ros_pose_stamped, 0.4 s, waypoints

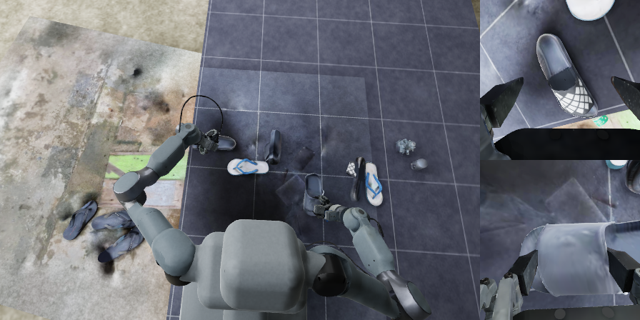R 278 -350 149, 32 35 -88, 94 0 35, 72. L 573 210 199, 21 -28 -94, -82 46 -33, 101. Camera 70 49 1541, 30 1 -95, 5 -100 1
right_pose: {position: {x: 0.2782, y: -0.3503, z: 0.1493}, orientation: {x: -0.662, y: -0.707, z: -0.247, w: 0.003}}
right_gripper: {position: 0.0724}
left_pose: {position: {x: 0.5732, y: 0.2095, z: 0.1990}, orientation: {x: -0.487, y: 0.855, z: -0.176, w: 0.024}}
left_gripper: {position: 0.1013}

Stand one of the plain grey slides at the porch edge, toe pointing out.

right_pose: {position: {x: 0.3165, y: -0.2437, z: 0.1782}, orientation: {x: -0.603, y: -0.745, z: -0.278, w: -0.062}}
right_gripper: {position: 0.0322}
left_pose: {position: {x: 0.5482, y: 0.1711, z: 0.2364}, orientation: {x: -0.666, y: 0.707, z: -0.237, w: -0.031}}
left_gripper: {position: 0.1014}
